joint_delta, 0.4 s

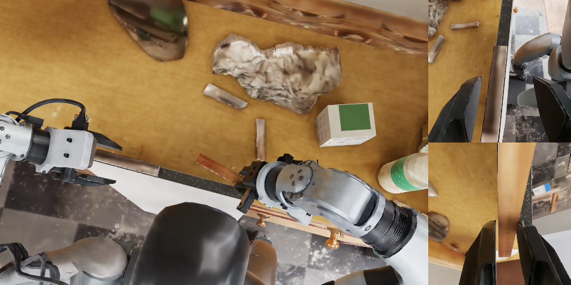R joints -124 -69 63 -22 -58 -76 -5, 180 -16 190, 1 47 -88, -97 21 10, 15. L joints 124 68 121 -24 -84 -14 -80, 142 179 210, 9 -76 -64, -99 -13 1, 46. Camera 101 3 897, 17 5 -98, 29 -96 0

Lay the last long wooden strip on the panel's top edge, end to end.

R476722481616291458347485
